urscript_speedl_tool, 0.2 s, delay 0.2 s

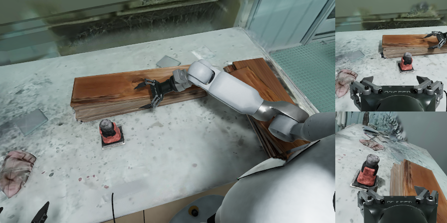R -139 650 505, -90 42 -8, -26 -37 89, 89. L -329 473 62, -8 58 81, 99 -1 11, 102. Camera 809, -1 83 56, 100 1 0

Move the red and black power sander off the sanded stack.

speedl(in_tool([0.054, -0.062, 0.082, 0.37, 0.10, 0.34]), a=5) # right
rq_move(30) # right
speedl(in_tool([0.000, 0.000, 0.000, 0.00, 0.00, 0.00]), a=5) # left
rq_move(0) # left
